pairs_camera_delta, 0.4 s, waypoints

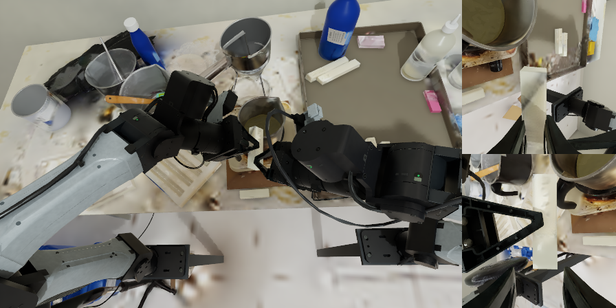R 72 18 489, -55 -8 83, 79 27 55, 42. L 41 -18 534, 78 11 61, 62 -26 -74, 18. Camera 727, -14 -38 -92

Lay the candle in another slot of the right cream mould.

R: position x=+67 y=+5 z=+13 rotation rx=-1.4 ry=+8.2 rz=-4.2 grip=+1 | L: position x=-21 y=-5 z=-10 rotation rx=-1.3 ry=-1.8 rz=-0.9 grip=-14
